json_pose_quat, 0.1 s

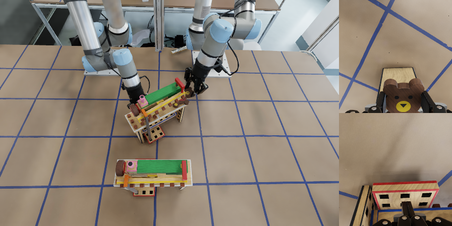R 452 -75 75, 40 23 -88, -52 86 -1, 0. L 392 158 193, 14 -22 -97, 86 51 0, 50. Camera 869 24 809, -50 5 -87, 2 100 4
{"right": {"position": [0.452, -0.075, 0.075], "rotation": [0.233, -0.260, 0.935, 0.060], "gripper": 0.000}, "left": {"position": [0.392, 0.158, 0.193], "rotation": [0.115, 0.489, 0.862, -0.064], "gripper": 0.050}}

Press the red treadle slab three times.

{"left": {"position": [0.392, 0.158, 0.191], "gripper": 0.009}}
